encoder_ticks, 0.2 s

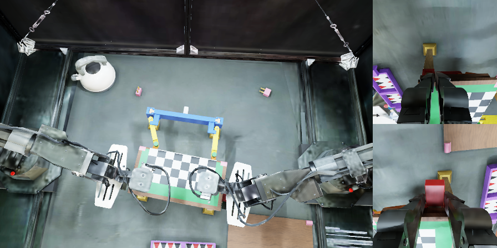R joints 17 -5 32 -6 48 31, -96 -128 112, 1 26 -97, -99 16 3, 25. L joints -13 -9 33 1 51 -5, -70 142 133, -4 -26 -96, 99 -15 0, 0. Camera -184 -12 924, 35 0 -94, 4 -100 1
2241,1989,2408,1979,2597,2403,25,1905,1947,2420,2056,2628,1990,0

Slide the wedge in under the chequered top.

2241,1989,2408,1979,2597,2403,21,1905,1947,2420,2056,2628,1990,0
